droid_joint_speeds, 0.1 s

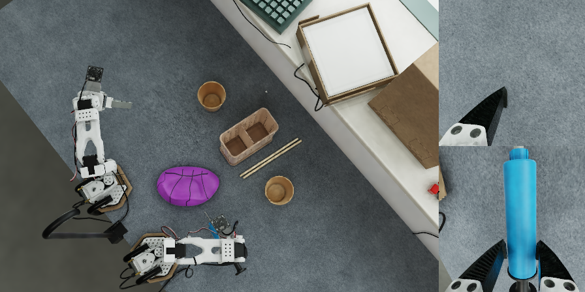R joints 30 7 3 94 33, 148 -216 71, -21 10 -97, 97 -8 -21, 28. L joints -67 -13 19 60 -106, 113 314 90, 20 35 -92, 70 -71 -12, 110. Camera 153 -175 1485, 10 13 -99, 80 -60 0

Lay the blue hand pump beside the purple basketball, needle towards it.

[-0.01, 0.33, 0.30, -0.51, -0.01, 1.00, 0.00, 0.00, 0.00, 0.00, 0.00, 0.00]
